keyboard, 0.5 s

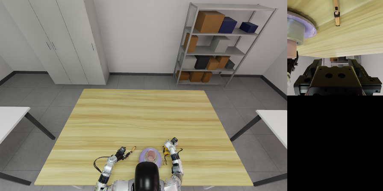R 279 1078 449, 40 86 33, -64 0 77, 42. L -114 1007 372, 56 51 65, -76 0 65, 50. Camera 1144, 1 71 71, 100 -2 0

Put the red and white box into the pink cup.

R> a28 r17 s33 i11 q14 l9 x42 L> d48 r19 s7 k6 e11
